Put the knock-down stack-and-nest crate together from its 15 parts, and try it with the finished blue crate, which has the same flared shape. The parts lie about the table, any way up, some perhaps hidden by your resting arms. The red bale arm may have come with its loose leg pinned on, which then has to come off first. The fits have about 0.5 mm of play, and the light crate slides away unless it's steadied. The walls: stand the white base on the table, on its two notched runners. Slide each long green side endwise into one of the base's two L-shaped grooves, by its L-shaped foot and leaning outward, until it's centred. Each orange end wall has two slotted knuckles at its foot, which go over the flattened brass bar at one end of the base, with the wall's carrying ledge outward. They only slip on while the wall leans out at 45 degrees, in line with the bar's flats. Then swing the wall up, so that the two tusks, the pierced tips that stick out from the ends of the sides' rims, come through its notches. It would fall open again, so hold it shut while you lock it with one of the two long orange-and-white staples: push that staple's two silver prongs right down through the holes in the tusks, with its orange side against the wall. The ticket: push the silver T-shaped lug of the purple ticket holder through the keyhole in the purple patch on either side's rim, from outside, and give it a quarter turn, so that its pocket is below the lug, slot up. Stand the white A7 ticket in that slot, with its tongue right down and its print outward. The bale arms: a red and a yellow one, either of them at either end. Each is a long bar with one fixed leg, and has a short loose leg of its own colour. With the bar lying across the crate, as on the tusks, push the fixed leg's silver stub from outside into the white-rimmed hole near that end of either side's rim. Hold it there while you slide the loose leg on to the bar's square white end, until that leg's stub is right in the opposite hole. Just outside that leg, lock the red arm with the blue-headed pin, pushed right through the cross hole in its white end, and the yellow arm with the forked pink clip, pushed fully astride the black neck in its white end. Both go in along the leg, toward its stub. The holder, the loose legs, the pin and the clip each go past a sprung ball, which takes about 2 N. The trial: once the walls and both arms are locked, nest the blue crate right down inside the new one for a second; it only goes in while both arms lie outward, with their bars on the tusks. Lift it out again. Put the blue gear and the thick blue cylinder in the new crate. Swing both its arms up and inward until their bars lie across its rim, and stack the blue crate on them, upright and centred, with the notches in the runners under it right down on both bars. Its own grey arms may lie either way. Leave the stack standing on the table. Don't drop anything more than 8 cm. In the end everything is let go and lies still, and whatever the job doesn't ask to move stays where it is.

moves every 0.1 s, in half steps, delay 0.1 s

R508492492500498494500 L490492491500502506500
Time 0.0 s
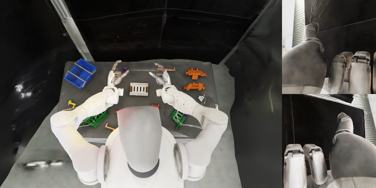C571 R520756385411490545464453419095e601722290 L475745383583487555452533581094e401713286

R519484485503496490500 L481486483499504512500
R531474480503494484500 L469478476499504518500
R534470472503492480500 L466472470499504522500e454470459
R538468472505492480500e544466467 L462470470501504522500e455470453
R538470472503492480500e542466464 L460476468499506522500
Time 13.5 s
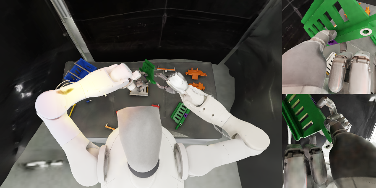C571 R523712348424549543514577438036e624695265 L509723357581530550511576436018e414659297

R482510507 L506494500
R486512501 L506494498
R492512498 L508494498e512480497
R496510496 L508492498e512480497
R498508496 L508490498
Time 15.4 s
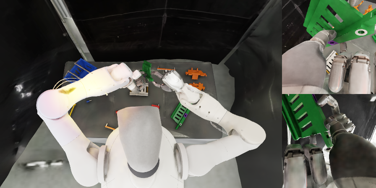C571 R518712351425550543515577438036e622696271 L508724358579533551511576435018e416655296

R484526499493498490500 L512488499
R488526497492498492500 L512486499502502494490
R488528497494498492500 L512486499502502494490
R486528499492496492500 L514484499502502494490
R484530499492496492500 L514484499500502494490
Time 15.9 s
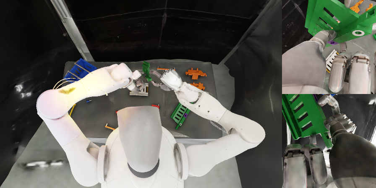C571 R517713352426553542518575436036e622696272 L508724358579533552510576436018e416655297

R482534499494498492500 L514484499500500494490
R480536499494498492500 L514484497500502494490
R480538499494498492500 L514484497502502494490
R478540501494498494500 L514484497502502492490
R478542501494498494500 L514484499500502492490
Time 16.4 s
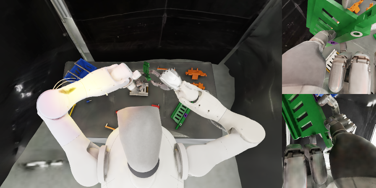C571 R516712352428555541520574436036e622695273 L507724358579533552510576436018e417655297

R476544503494498494500 L516484499500502494490
R474546502494498494500 L516484497500502494490
R472548502494498494500 L514484497500502494490
R470550504494498496500 L514484497500500494490
R468552504494498496500 L514484497500500492490
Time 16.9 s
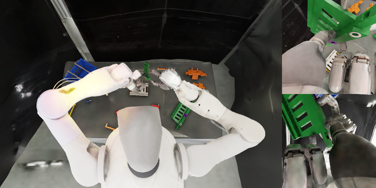C571 R516712352428556541520573435036e621695273 L508724358579534552510576435018e417655297

R468554504496498496500 L514484497502502494490
R470556506496498496500 L514484499502502494490
R470556506496498494490 L514484499502502494490
R468554504494498494490 L516484497500502492490
R472558502494498496500 L514482499500502492490
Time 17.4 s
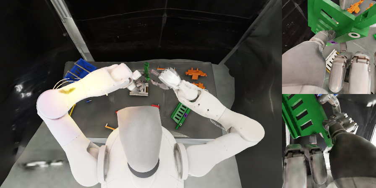C571 R515711353428556541521573435027e621695274 L508725358579534552510576435018e416655297

R476562501494498496500 L514482499502502494490
R476562501494498496500 L514482499502502494490
R474562500496498494500 L514482501502502494490
R474562500496498494475 L514482501502502494490
R476562501494498496475 L514482499500502492490
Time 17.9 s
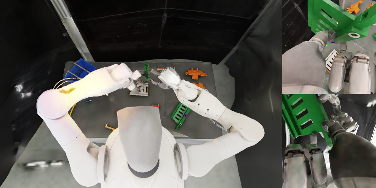C571 R514711353428556541521574436006e621695275 L508725357579534551509576435018e417655297

R478566497494498496500 L512482501502500492490
R484572495494498494500 L512482503504500494490
R488572493494498494500 L512480505502500494490
R488574493494498494500 L512480505502500492490
R488572493494500494500 L512480505502500492490
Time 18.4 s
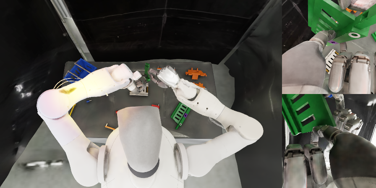C571 R513710354427555541520574436000e620695276 L508725356579534551510575435018e417655297

R489574491492500494500 L512480505504500494490
R490574493492498494500 L512480505504500494490
R488572493494498494500 L512480505502500492490
R488572493494498494500 L512480505502500492490
R488572493494498494500 L512480505502500492490
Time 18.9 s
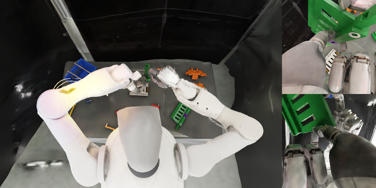C571 R513710354428556541520574436000e620695276 L508725356579534551510575435018e417655297

R488572493494498494500 L512480505504500494490
R488572493494498494500 L512480505504500494490
R489572491494498494500 L512480505502500492490
R489572491494498494500 L512480505502500492490
R488572493494498494500 L512480505502502492490
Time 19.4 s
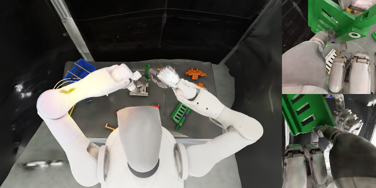C571 R513710354428556541521574436000e620695276 L508725356579534551510575435018e417655297

R488572493492498494500 L512480505504500494490
R488572493492498494500 L512480505504500494490
R489572491494500496500 L514478505502500492490
R500500500500500500500 L512478505502500492490
L512480505502500492490
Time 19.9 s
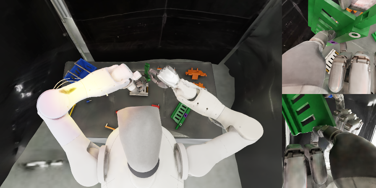C571 R513709354427555541520574436000e620695276 L508724357579533551510575435018e417655297

R500508498 L510482503502500494490
R500510496 L510486503
R500510496 L510486503
R498512496 L508488502
R498514496 L506490502
